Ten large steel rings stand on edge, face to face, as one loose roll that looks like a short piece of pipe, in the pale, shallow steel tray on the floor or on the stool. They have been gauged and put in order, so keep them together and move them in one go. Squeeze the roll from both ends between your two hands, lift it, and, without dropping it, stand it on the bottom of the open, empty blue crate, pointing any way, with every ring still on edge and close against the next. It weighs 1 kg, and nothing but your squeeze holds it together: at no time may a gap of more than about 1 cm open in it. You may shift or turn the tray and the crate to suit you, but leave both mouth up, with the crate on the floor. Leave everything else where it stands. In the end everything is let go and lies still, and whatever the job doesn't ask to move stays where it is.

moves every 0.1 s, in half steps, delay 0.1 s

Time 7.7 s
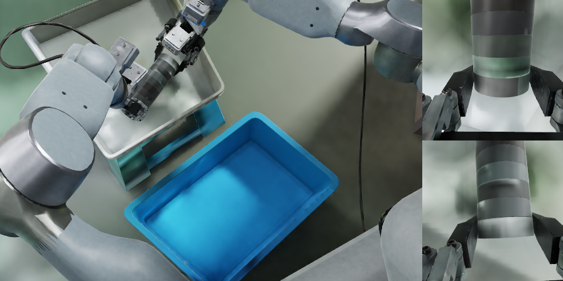C573 R472776379456584468418477553052e581698354 L456775354508599514583501444052e451634282

R481482480498496504490 L513482520
R480476477497496505490 L514474522505502498490
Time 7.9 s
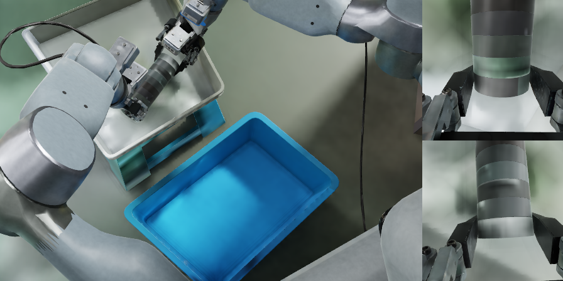C573 R472776379456584468418477553052e581696354 L456775354508599514583501444052e451634282

R478468476497496505490 L515468523506502496490
R478458473497494505490 L514456525506502496490
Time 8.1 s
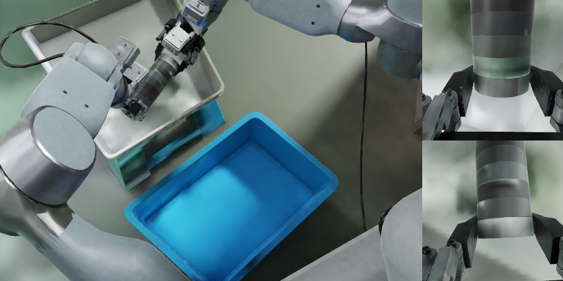C573 R472775379456584468418477553052e582696355 L456775353508599513583501444052e451634282

R474452471497494505490 L514448527508502497490
R476444468496496507490 L514440522507502499490
